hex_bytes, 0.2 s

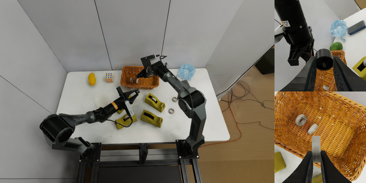R 35 770 604, -26 84 48, 90 3 44, 10. L -25 718 423, 77 7 63, 43 68 -59, 23. Camera 974, -1 86 52, 100 2 0

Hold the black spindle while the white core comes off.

7C9859AAE77274E8BFFFF7F07AA6D47EA74D7F7FFF
